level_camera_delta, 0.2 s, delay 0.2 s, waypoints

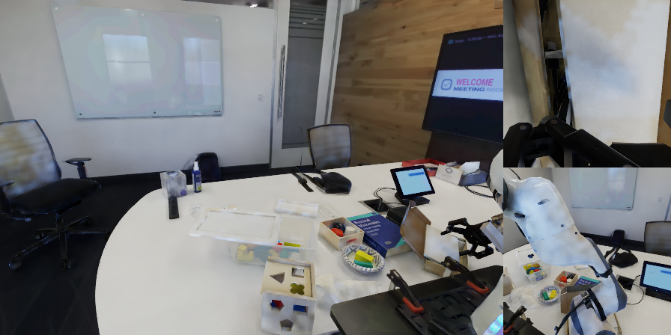R 795 608 802, -49 75 44, -56 -66 50, 88. Camera 670, 1 35 94, 100 -2 0

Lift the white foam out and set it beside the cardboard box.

R496504502497498497499
